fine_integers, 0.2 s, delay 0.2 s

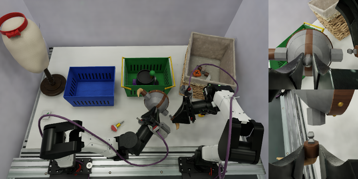R 175 -183 153, 1 93 -37, 84 -21 -50, 24. L 183 -91 222, 79 -60 16, -44 -73 -52, 15. Camera -162 3 941, 53 0 -85, -1 -100 0
17539,-18279,15329,-17715,-9570,-6562,2394,18315,-9127,22194,16400,-11289,23404,1504

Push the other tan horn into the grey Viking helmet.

18089,-17813,14725,-17650,-9692,-6781,0,18305,-9141,22209,16375,-11291,23400,0
